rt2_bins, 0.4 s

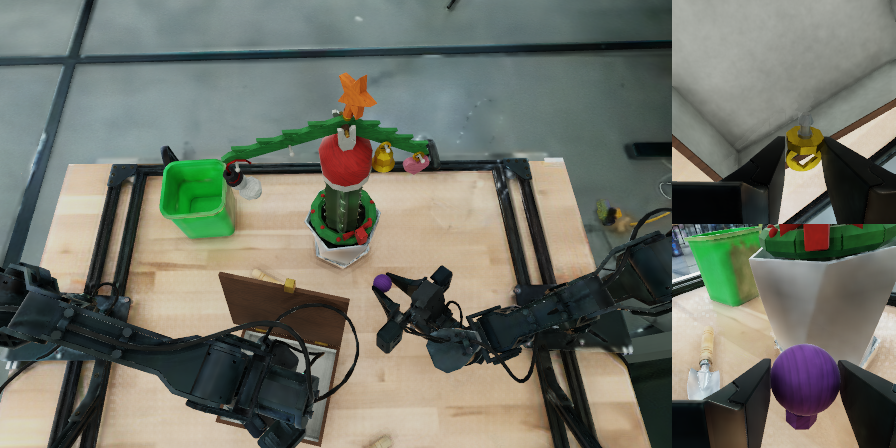R 52 -114 99, 69 68 -24, 68 -73 -12, 35. L -158 109 135, -22 -2 -97, -69 -70 18, 18. Camera -149 -7 843, 40 -2 -91, -3 -100 1

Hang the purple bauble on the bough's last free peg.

0 82 147 157 194 180 153 164 133 122 163 83 147 124 219
